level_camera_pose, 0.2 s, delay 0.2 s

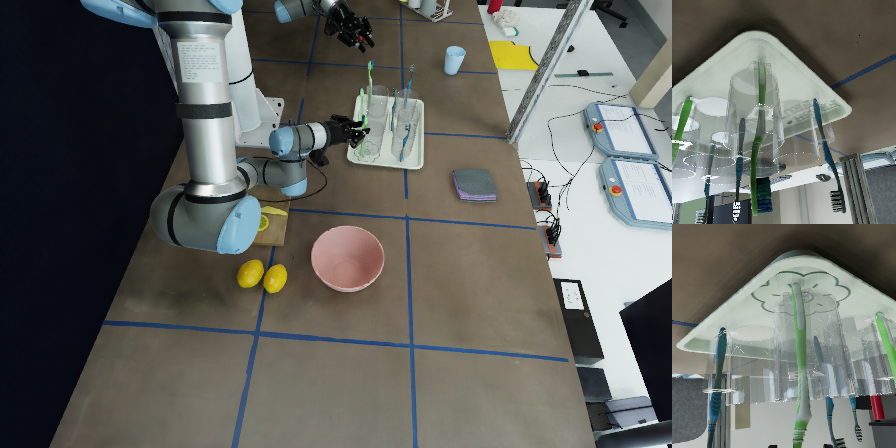R 95 838 953, 78 31 55, -55 -8 83, 35. L 119 771 1302, 64 47 -61, 72 -7 69, 42. Camera 985, 1 82 57, 100 -1 0
R524710488578531555445492583035 L530693576564547439572493569042

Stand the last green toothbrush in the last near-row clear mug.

R514700482578531555445492583042
